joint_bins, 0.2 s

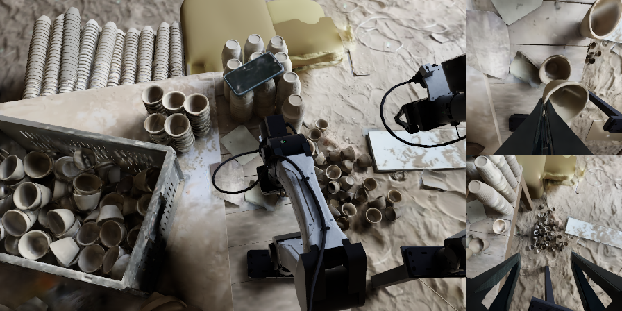R joints 24 78 83 -66 3 5, 300 -89 240, 48 15 -87, 31 -95 1, 77. L joints 10 64 50 -71 5 -1, 178 226 106, 11 -7 -99, 17 -98 9, 5. Camera -140 333 914, 45 1 -89, -1 -100 -2

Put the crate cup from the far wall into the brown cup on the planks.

128 128 128 128 128 128 202 128 128 128 128 128 128 0
